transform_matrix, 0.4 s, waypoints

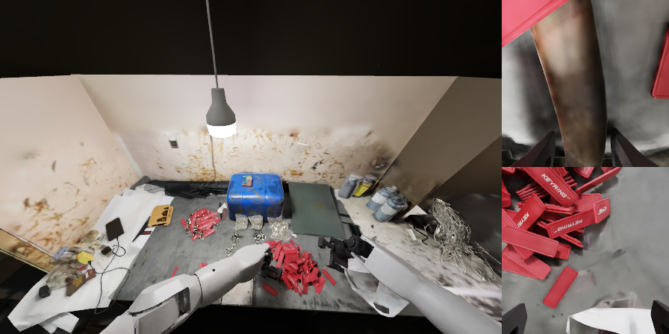R 468 -341 159, 22 17 -96, 89 -43 13, 89. L 457 -3 12, 0 1 -100, -88 47 0, 41. Base. Camera 153 61 940, 81 0 -58, 0 -100 0
right matrix: 0.395 0.891 0.224 0.468 0.884 -0.435 0.171 -0.341 0.250 0.131 -0.959 0.159; gripper: 0.089
left matrix: -0.467 -0.884 0.000 0.457 -0.884 0.467 0.008 -0.003 -0.007 0.004 -1.000 0.012; gripper: 0.041
base: 0.000 0.000 0.000

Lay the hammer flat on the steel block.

right matrix: 0.395 0.890 0.226 0.468 0.883 -0.436 0.172 -0.341 0.251 0.131 -0.959 0.159
left matrix: -0.467 -0.884 0.003 0.457 -0.884 0.467 0.004 -0.004 -0.005 0.000 -1.000 0.012; gripper: 0.028
